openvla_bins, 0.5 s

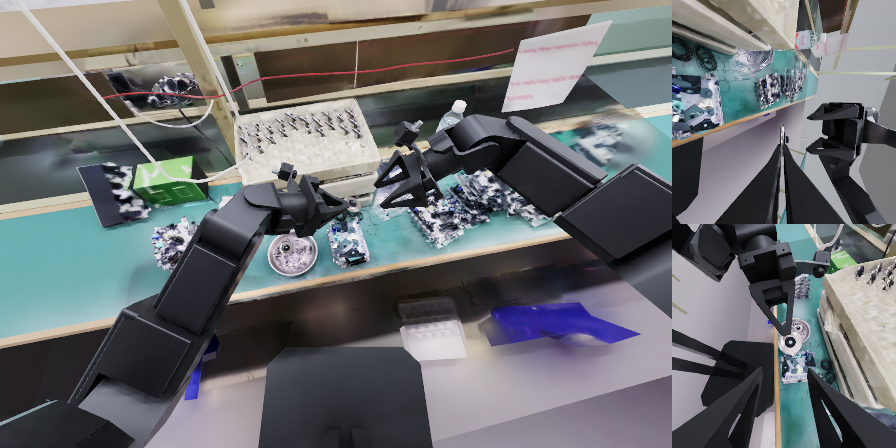R 90 -58 478, -79 44 43, -11 -79 60, 51. L 13 -36 492, 84 -9 54, 39 -60 -70, 3. Base. Camera 647, -1 -50 -87

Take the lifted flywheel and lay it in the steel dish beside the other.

124 130 128 127 126 127 134 129 129 126 129 129 128 0 128 128 128
